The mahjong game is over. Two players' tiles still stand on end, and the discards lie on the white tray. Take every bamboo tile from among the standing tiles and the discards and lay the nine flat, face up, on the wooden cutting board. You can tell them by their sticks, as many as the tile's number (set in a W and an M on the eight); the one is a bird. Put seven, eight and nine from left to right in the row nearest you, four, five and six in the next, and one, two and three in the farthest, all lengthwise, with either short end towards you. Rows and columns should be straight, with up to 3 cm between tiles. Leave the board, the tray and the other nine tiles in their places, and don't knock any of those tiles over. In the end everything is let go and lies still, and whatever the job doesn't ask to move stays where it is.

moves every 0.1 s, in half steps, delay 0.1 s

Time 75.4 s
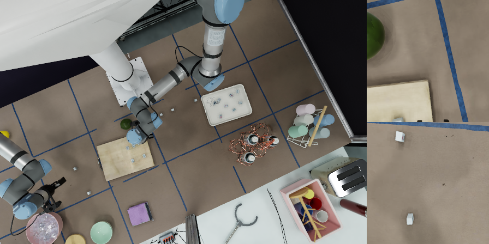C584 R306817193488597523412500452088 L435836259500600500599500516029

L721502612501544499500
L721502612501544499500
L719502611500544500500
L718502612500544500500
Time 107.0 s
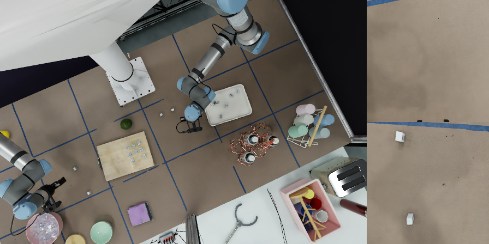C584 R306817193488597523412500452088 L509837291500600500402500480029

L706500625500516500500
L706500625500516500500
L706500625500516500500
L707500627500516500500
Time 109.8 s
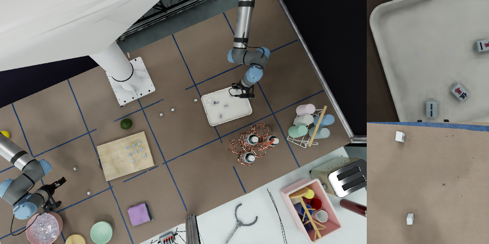C584 R306817193488597523412500452088 L587838338500600500400500500029

hold
L501524496
L501548493
L501564490
L502572489
L503558491
L503540494
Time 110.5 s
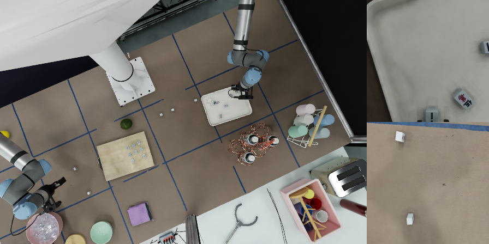C584 R306817193488597523412500452088 L587844337500600500400500500029

L500524497
L501512499
L500504500500500500471
L500500500500500500471
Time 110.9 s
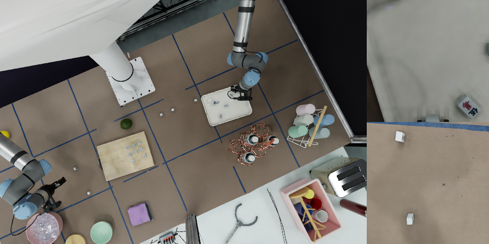C584 R306817193488597523412500452088 L587848336500600500400500500029

L500498500499500501471
hold
L500498500500500500484
L501498501500500500484
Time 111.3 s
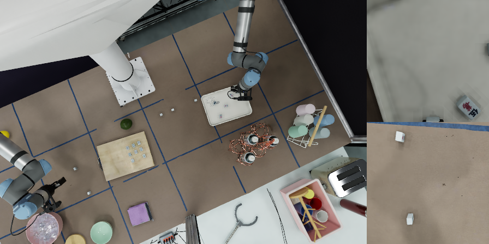C584 R306817193488597523412500452088 L587848336500600500400500500016

L501498501500500500484
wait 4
L499468499500498500490
L494438497500496500490
L462418476500476500490
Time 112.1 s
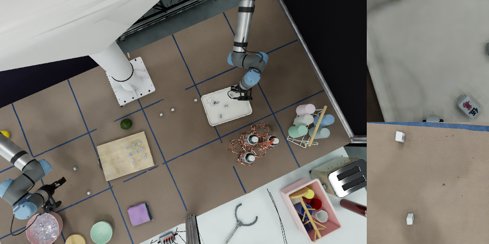C584 R306817193488597523412500452088 L587847336500600500400500500016

L430406454500458500490
L385420424500430500490
L351438399500408500490
L322460381500394500490
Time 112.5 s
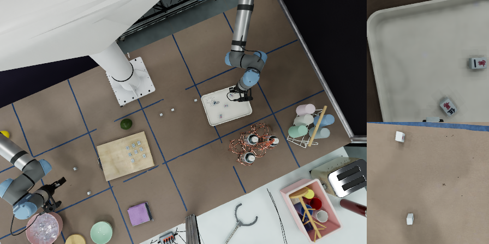C584 R306817193488597523412500452088 L580837332500600500401500484015

L306476371500384500490
L296486367500380500490
L293492365500376500490
L288496363500376500490
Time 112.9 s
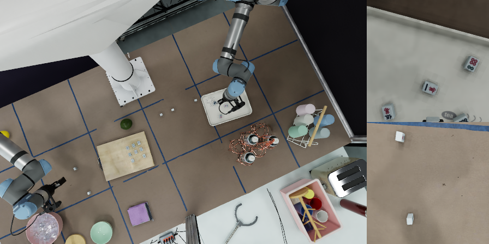C584 R306817193488597523412500452088 L558834317500600500419500441015

L288498363500374500490
L288500363500374500490
L288502363500374500490
L288504363500374500490
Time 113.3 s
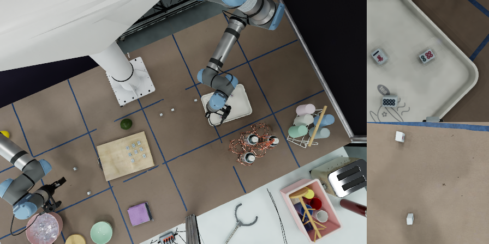C584 R306817193488597523412500452088 L533833300500600500460500409016

L288504363500376500490
L288502363500376500490
L288502363500376500490
L288502363500374500490
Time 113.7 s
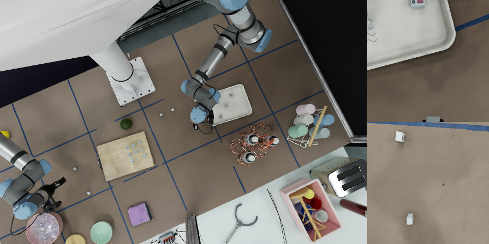C584 R306817193488597523412500452088 L509834284500600500511500401016

L287502365500374500490
L287502365500374500490
L287502365500374500490
L287502365500374500490
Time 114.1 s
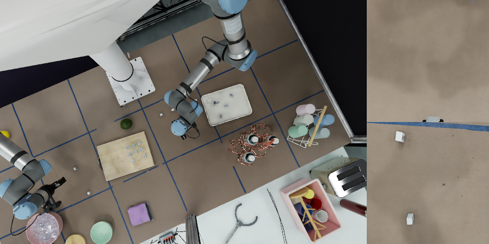C584 R306817193488597523412500452088 L484834267500600500559500420016

L286502364500374500490
L286502364500374500490
L286502364500376500490
L287504365500376500490
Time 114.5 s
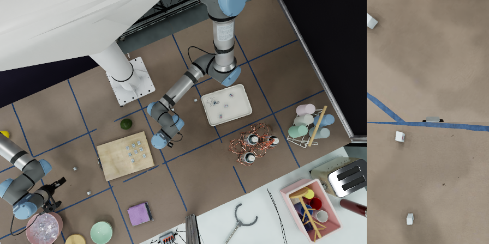C584 R306817193488597523412500452088 L460835251500600500592500461016

L288506366500378500490
L304514378500386500490
L322522389500396500490
L360538416500420500490
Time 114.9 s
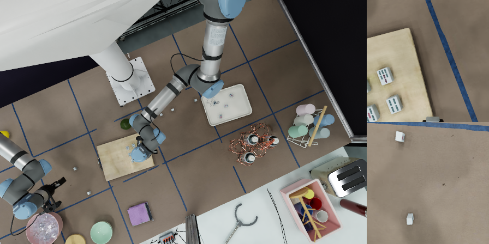C584 R306817193488597523412500452088 L436836234501600501599499510016

L394552440499442501490
L431552463499464501490
L455548480499478501490
L473534491500488500490
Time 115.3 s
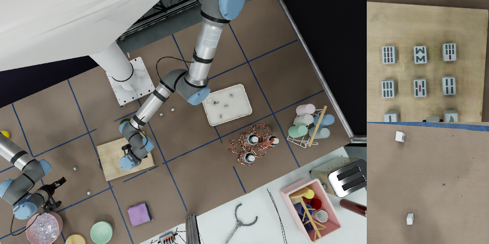C584 R306817193488597523412500452088 L423842226500600500593499537016

L481520496
L487510499
L489504500
L490502502
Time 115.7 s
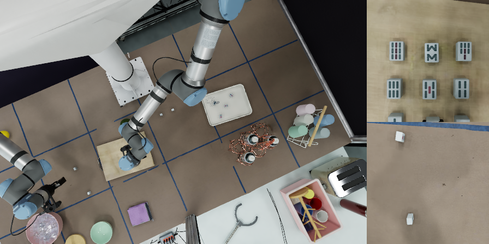C584 R306817193488597523412500452088 L421845225501600501591499541016

L492500500
L494500500
hold
hold
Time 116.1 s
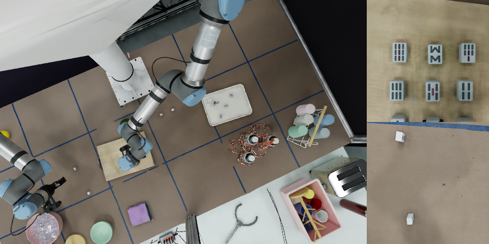C584 R306817193488597523412500452088 L420845225501600501591499541016

hold
hold
hold
L501498501500500500514
L501498501500500500513
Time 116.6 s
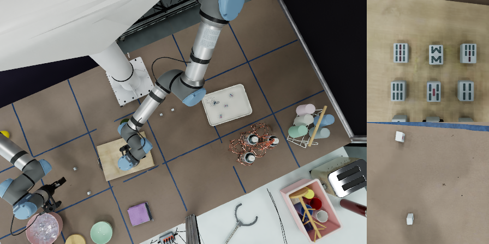C584 R306817193488597523412500452088 L420845225500600501591499541016

L503468500500500500513
L506438500500500500513
L516386485500500500509
L527340468
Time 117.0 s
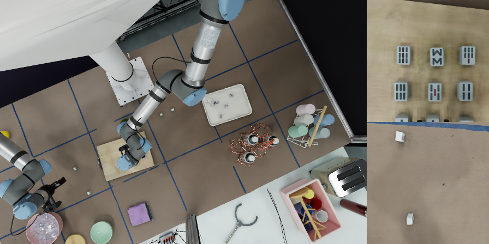C584 R306817193488597523412500452088 L419842225500600500591500541029

L535322456500500500540
L541318448500500500540
L537348455500500500540
L530374459500500500540
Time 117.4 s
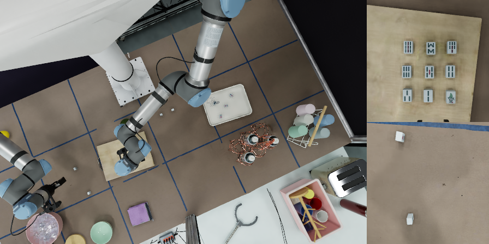C584 R306817193488597523412500452088 L423823221500600501591499541035

L519414471499500501540
L512446481500500500530
L505470488500500500519
L503482491500500500519
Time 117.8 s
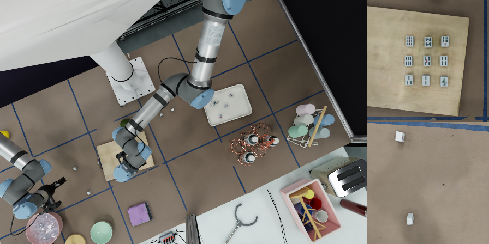C584 R306817193488597523412500452088 L425811217500600501591500541073

L500490494500500500509
L501492496
L501496496
hold
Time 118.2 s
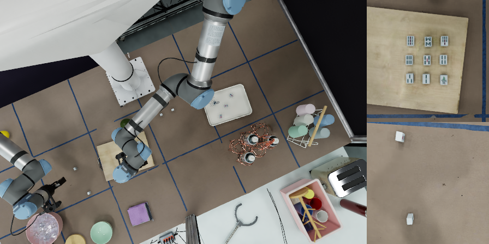C584 R306817193488597523412500452088 L425809217500600501591500540087

hold
hold
hold
hold
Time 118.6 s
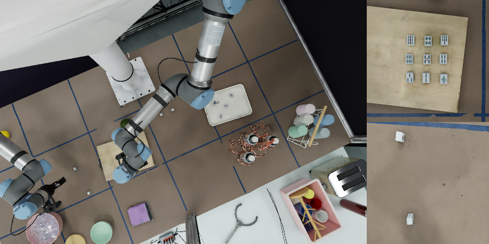C584 R306817193488597523412500452088 L426809216500600501591500541087

hold
hold
hold
hold
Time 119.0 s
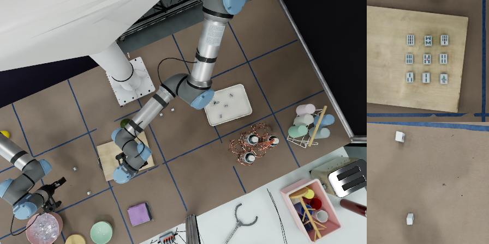C584 R306817193488597523412500452088 L426809216500600501591500541087

hold
hold
hold
hold
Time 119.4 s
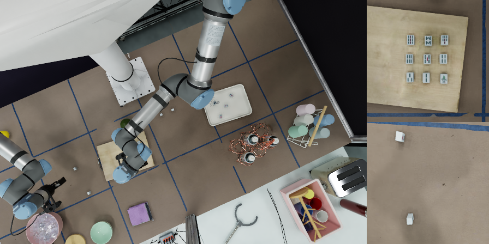C584 R306817193488597523412500452088 L426809216500600501591500541087

hold
hold
hold
hold
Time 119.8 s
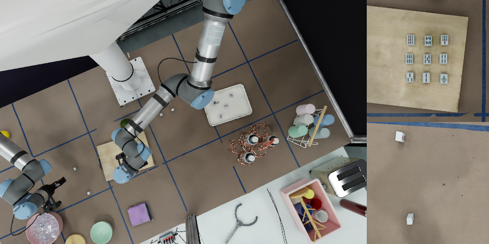C584 R306817193488597523412500452088 L426809216500600501591500541087

done
